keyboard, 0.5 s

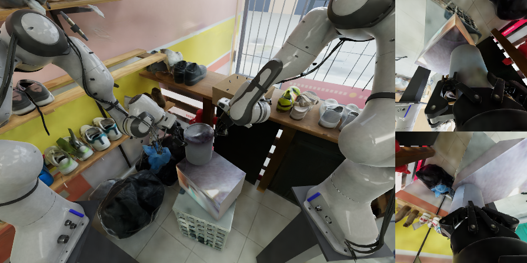R 85 648 658, -42 91 5, 13 12 -98, 0. L -80 658 638, 55 83 11, -15 -3 99, 88. Camera 624, -2 69 73, 100 2 0

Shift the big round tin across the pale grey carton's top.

R> d5 r13 s11 L> d6 r11 s8
